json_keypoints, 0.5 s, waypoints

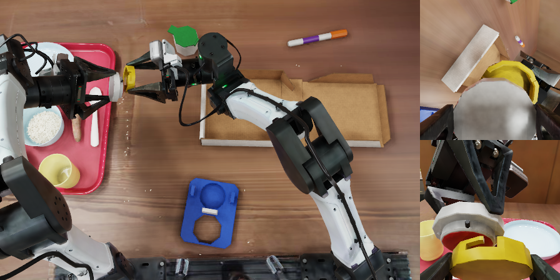R 403 202 189, -8 100 0, 100 8 0, 55. L 381 255 201, 33 -76 -57, 59 -30 75, 60. Camera 45 44 905, 29 0 -96, -2 -100 -1
{"right": {"points": [412.8, 82.5, 189.6, 365.6, 199.0, 188.8, 440.8, 205.1, 189.2]}, "left": {"points": [341.2, 345.9, 269.3, 404.6, 243.1, 231.5, 357.0, 267.2, 171.4]}}

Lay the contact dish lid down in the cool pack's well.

{"right": {"points": [410.6, 83.8, 187.5, 380.1, 201.1, 187.0, 414.2, 205.0, 186.9]}, "left": {"points": [346.5, 356.3, 270.6, 400.8, 259.2, 221.6, 378.5, 269.9, 191.2]}}
